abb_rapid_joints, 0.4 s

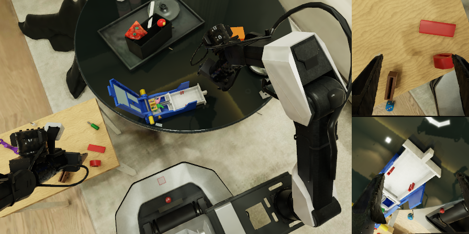R joints 5 132 -89 31 6 61, 445 -279 100, 25 13 -96, -79 -55 -27, 77. L joints -16 123 -57 -1 -5 11, 386 215 86, 37 -18 -91, -44 -90 0, 78. Camera 157 -33 742, 31 -13 -94, -39 -92 0
T_ROB_R: MoveAbsJ [4.8,131.9,-88.9,31.2,5.6,61.1], vmax, fine, tool0;
T_ROB_R: g_MoveTo 77.1;
T_ROB_L: MoveAbsJ [-15.7,122.6,-56.6,-0.9,-4.6,10.6], vmax, fine, tool0;
T_ROB_L: g_MoveTo 77.7;

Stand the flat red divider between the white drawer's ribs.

T_ROB_R: MoveAbsJ [2.1,118.6,-66.8,11.8,1.8,29.9], vmax, fine, tool0;
T_ROB_R: g_MoveTo 76.8;
T_ROB_L: MoveAbsJ [-21.3,131.6,-64.3,1.8,-5.6,12.9], vmax, fine, tool0;
T_ROB_L: g_MoveTo 79.1;
